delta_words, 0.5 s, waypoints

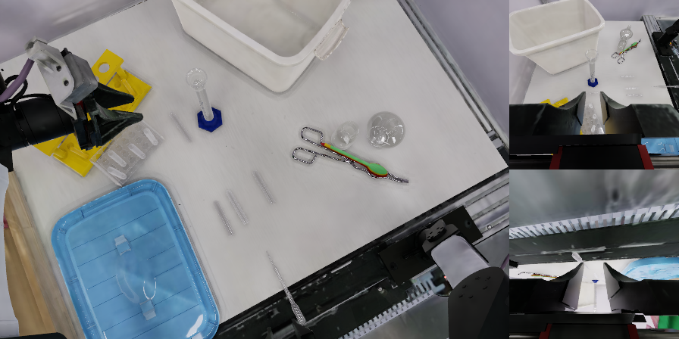R 56 719 -150, -6 98 20, -95 1 -32, 40. L -191 544 215, 83 35 45, 48 -1 -88, 33. Camera 757, 1 98 21, 100 -1 0

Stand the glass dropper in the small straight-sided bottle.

R right 38 up 9 away 23 tipnear 3 ccw 11 tipleft 5 close 1 L right 0 tipaway 0 open 1
